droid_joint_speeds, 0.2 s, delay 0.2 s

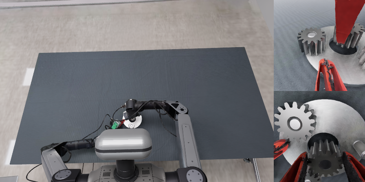R joints 17 169 -81 -24 -90 71, 374 -11 42, -1 1 -100, 33 -94 -1, 42. L joints 16 141 -65 135 36 -85, 359 54 15, 66 -68 -31, -72 -69 -2, 0. Camera 74 -44 1205, 40 0 -92, -3 -100 -1

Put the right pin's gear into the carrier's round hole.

[0.00, 0.00, 0.00, 0.00, 0.00, 0.00, 0.74, -0.01, 0.00, 0.01, -0.05, 0.01, 0.05, 1.00]
